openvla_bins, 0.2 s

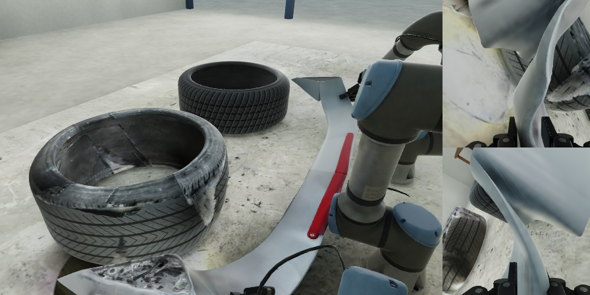R 630 -259 1638, -94 33 6, 20 42 88, 21. L 28 307 612, -47 -2 88, 25 -96 12, 27. Camera 788, 0 -86 -51

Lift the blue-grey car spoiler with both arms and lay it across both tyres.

127 144 138 127 129 127 0 127 142 136 128 128 127 0
